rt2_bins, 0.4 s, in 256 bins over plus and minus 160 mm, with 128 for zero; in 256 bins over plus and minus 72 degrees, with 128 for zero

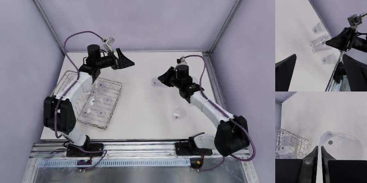R 358 -127 208, 79 40 -46, 1 -76 -65, 7. L 395 53 293, 45 -87 -19, -55 -44 71, 89. Camera -177 5 960, 51 0 -86, -1 -100 -1

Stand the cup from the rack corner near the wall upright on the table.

0 97 96 81 80 141 142 255 90 161 107 176 105 109 0
